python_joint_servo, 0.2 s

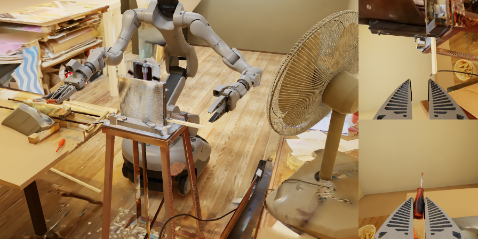R joints -10 -6 -21 -80 33 -40 -30, 871 -124 192, 95 -1 -30, -3 -100 -6, 26. L joints 44 53 -22 -60 38 -49 -20, 658 557 162, 95 -23 -23, -23 1 -97, 43. Base. Camera 1926 997 825, -81 -38 -46, -43 90 0
right.servo_j([-0.168, -0.102, -0.367, -1.398, 0.575, -0.701, -0.526])
right.gripper.move(0.026)
left.servo_j([0.771, 0.931, -0.386, -1.049, 0.667, -0.860, -0.357])
left.gripper.move(0.043)
base.move(0.000, 0.000, 0.000)

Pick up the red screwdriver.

right.servo_j([-0.259, -0.162, -0.378, -1.537, 0.431, -0.627, -0.343])
right.gripper.move(0.016)
left.gripper.move(0.045)
